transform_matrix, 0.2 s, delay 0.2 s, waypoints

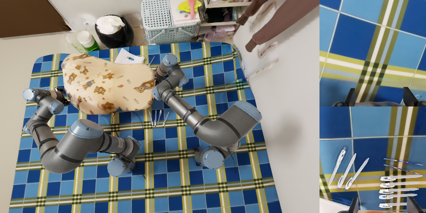R 583 15 152, 3 33 -94, -100 3 -2, 71. L 516 687 149, 24 0 -97, 93 29 23, 70. Camera 153 -23 1144, 23 2 -97, -8 -100 -4
right matrix: -0.025 -0.999 0.030 0.583 -0.942 0.034 0.334 0.015 -0.335 -0.020 -0.942 0.152; gripper: 0.071
left matrix: -0.279 0.930 0.237 0.516 0.958 0.287 0.004 0.687 -0.064 0.228 -0.972 0.149; gripper: 0.070

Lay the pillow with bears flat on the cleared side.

right matrix: 0.023 -1.000 0.000 0.580 -0.937 -0.022 0.348 0.191 -0.348 -0.008 -0.937 0.142; gripper: 0.070
left matrix: -0.330 0.916 0.228 0.481 0.942 0.336 0.016 0.851 -0.062 0.220 -0.973 0.143
